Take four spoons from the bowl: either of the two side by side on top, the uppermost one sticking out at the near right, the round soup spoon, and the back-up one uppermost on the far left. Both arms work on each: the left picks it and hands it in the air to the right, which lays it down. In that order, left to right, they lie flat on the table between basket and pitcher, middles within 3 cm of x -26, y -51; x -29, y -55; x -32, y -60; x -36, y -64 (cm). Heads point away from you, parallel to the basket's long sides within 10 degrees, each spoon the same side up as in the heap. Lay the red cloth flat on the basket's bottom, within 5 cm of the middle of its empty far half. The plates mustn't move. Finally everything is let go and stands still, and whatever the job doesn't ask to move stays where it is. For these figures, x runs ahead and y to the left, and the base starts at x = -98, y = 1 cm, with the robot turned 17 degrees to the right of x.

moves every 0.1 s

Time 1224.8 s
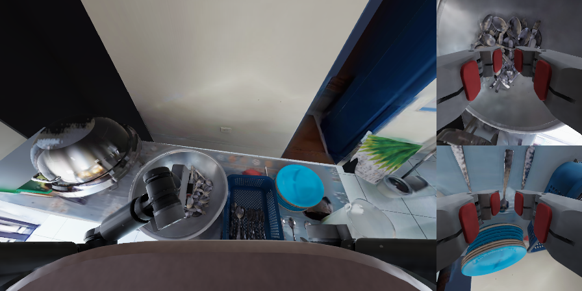C550 R604716272483588544402479504031e564615242 L463683321500596529490529405027e423618261 E500550

R500500500500500500506
L500500500500500500507
hold
R500500500500500500507
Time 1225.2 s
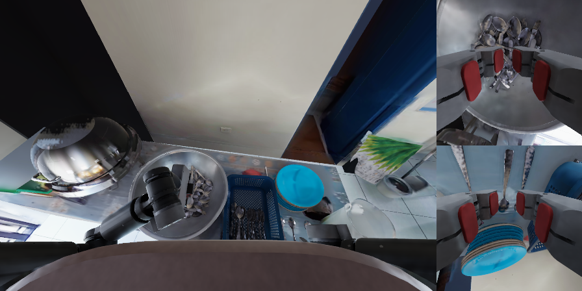C550 R604716272483588544402479504037e564615242 L463683321500596529490529405023e423618261 E500550

L500499500500500500506
L500499500500500500506
R500499500500500500505
hold
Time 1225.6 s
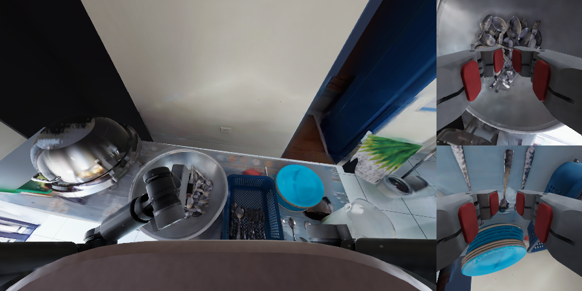C550 R604716272483588544402479504036e564615242 L463683321500596529490529405023e423618261 E500550

L500500500500500500506
R499500500500500500505
hold
L500500500500500500506
